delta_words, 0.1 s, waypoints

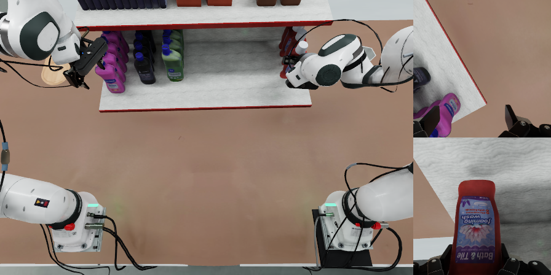R 377 866 704, 1 67 74, -100 -3 4, 66. L -394 728 507, 4 100 -3, -46 -1 -89, 88. Camera 1044, 0 93 36, 100 0 0

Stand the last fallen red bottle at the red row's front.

R right 30 down 6 near 4 tipnear 1 ccw 4 tipright 2 close 40 L left 7 down 6 away 4 tipaway 2 cw 2 tipleft 2 open 1
